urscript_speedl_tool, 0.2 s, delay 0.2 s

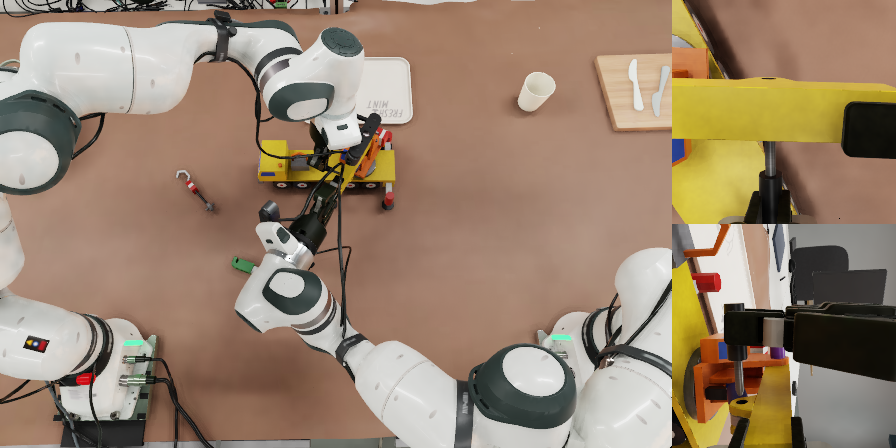R -8 884 420, 47 15 87, 7 -99 13, 27. L -45 906 483, -13 99 -11, -43 -16 -89, 12. Camera 1033, -1 94 35, 100 1 0

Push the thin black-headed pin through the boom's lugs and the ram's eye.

speedl(in_tool([-0.001, -0.003, 0.000, -0.01, 0.00, -0.02]), a=5) # right
rq_move(254) # right
speedl(in_tool([0.000, 0.000, -0.002, 0.00, 0.00, 0.00]), a=5) # left
rq_move(255) # left
